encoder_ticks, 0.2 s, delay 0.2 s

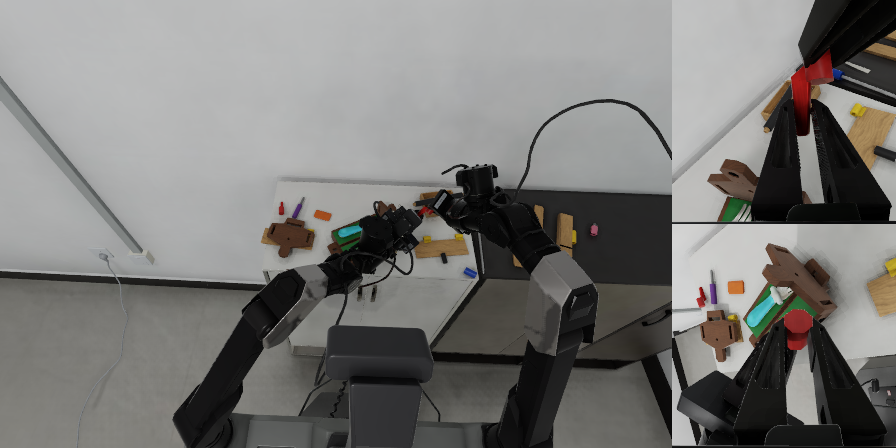R joints 19 112 -110 40 5 50, 446 -163 219, 63 33 -71, -27 -76 -59, 15. L joints -48 132 -93 -34 5 19, 441 -128 197, 72 -68 -12, -68 -67 -30, 11. Camera -84 50 927, 56 2 -83, 3 -100 0
2268,3327,797,2505,2100,2614,15,1500,3547,987,1657,2101,2265,11

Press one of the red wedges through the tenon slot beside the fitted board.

2269,3327,798,2505,2100,2614,0,1499,3539,1005,1647,2101,2265,21
